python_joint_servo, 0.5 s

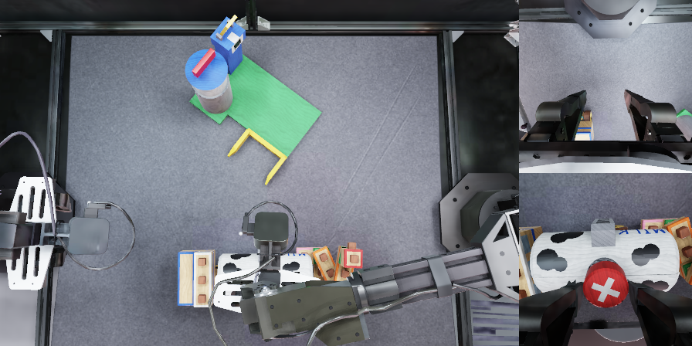R joints 14 19 -17 -1 85 105, -102 -20 164, -1 0 -100, -3 -100 0, 41. L joints -6 -36 37 0 89 -4, -11 306 196, -1 -1 -100, 100 -1 -1, 53. Camera 2 -9 844, 12 0 -99, 0 -100 0
right.servo_j([0.237, 0.325, -0.289, -0.023, 1.479, 1.833])
right.gripper.move(0.041)
left.servo_j([-0.096, -0.631, 0.644, -0.002, 1.552, -0.065])
left.gripper.move(0.053)

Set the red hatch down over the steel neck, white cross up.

right.servo_j([0.244, 0.326, -0.260, -0.020, 1.438, 1.838])
right.gripper.move(0.000)
left.gripper.move(0.054)
